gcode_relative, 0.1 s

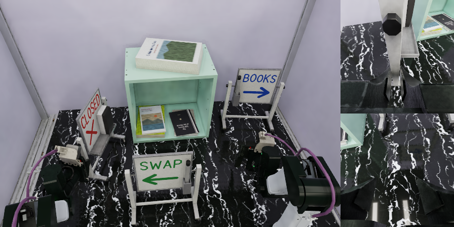R 379 -330 55, 94 -2 -34, -8 -98 -16, 87. L 360 299 126, 95 -29 -10, -29 -96 0, 15. Camera -261 44 926, 73 -6 -68, -9 -100 0

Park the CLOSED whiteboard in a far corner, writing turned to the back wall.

T2 G91 G1 X10.4 Y-5.3 Z0.0 A0.0 B0.1 C3.5 S0.0
